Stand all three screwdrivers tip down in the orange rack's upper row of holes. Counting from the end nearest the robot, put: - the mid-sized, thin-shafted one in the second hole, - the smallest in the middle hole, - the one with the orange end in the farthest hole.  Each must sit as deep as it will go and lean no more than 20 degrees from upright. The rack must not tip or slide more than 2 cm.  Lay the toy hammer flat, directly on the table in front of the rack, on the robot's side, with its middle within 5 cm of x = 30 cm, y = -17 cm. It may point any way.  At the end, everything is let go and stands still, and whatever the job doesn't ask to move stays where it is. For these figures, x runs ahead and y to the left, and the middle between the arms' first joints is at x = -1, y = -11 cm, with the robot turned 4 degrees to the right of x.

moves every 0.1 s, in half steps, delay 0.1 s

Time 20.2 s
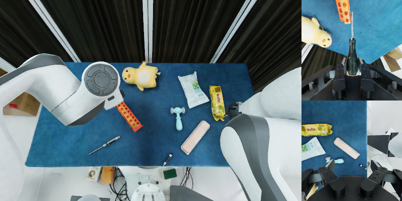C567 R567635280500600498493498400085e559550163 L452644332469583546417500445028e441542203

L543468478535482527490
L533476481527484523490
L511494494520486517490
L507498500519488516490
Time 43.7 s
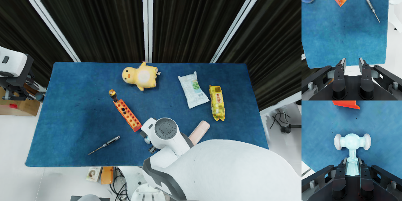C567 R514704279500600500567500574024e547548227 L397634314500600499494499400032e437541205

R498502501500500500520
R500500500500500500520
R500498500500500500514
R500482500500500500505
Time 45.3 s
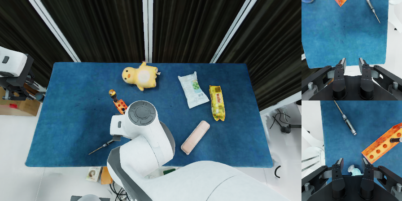C567 R482678284485599500497499600044e549544213 L397634314500600499494499400032e437541205

R400526509495444514500
R426538505494450512500
R445542503494458509500
R474532499496470505500
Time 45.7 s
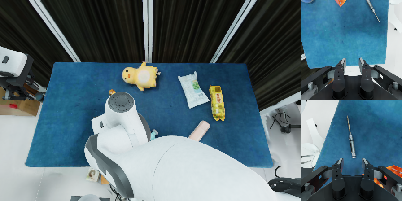C567 R464684286479597491459500591044e539549225 L397634314500600499494499400032e437541205

R485524496496480505500
R495508496498490504500
hold
R497498500
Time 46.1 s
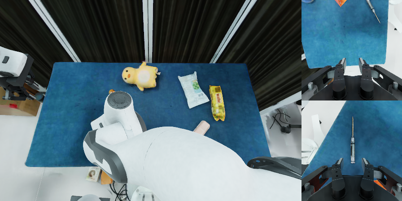C567 R462688285478597487448500586044e537552231 L397634314500600499494499400032e437541205

hold
hold
hold
R496512498
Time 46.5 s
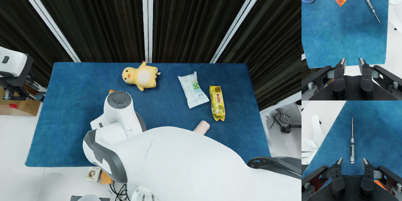C567 R461688285478597487448500585044e537552231 L397634314500600499494499400032e437541205

R494522495
R487546492
R482558493
R482560493
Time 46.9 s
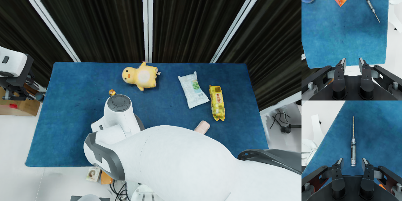C567 R460694284478597486448501585044e535555234 L397634314500600499494499400032e437541205

R484552495
R489534498
R492524499
R496510501502500499460
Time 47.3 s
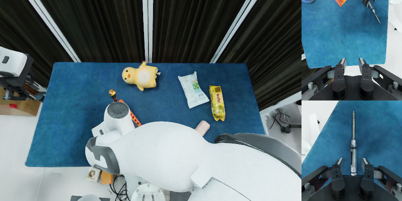C567 R458704282478596486448501585044e530560240 L397634314500600499494499400032e437541205

R498502501502500499460
R497500502502500499460
R500500503500500500467
R500500503500500500476
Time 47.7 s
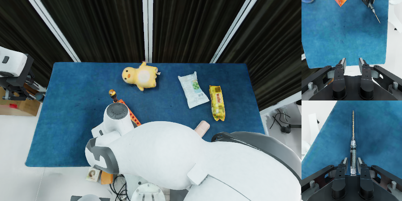C567 R457705282478597486448500585019e530561240 L397634314500600499494499400032e437541205

R500500500500500500485
R500486500500500500485
R500474500500500500485
R500466500502508496490
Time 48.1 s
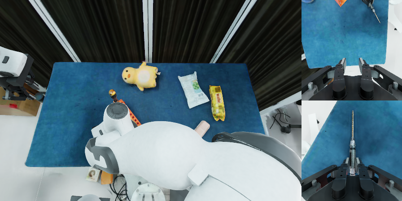C567 R457705283478597486448500585015e530560240 L397634314500600499494499400032e437541205

R503470498502514493490
R502474496506520491490
R503468498506526491490
R503462500506528488490
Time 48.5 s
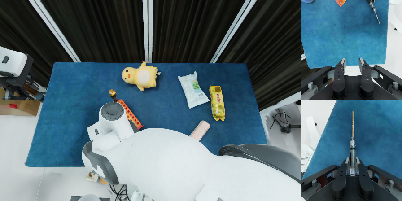C567 R457697283481598491459500591015e531556234 L397634314500600499494499400032e437541205

R503460498505530486490
R503462498503530488490
R502460499503530488490
R504466499502526489490
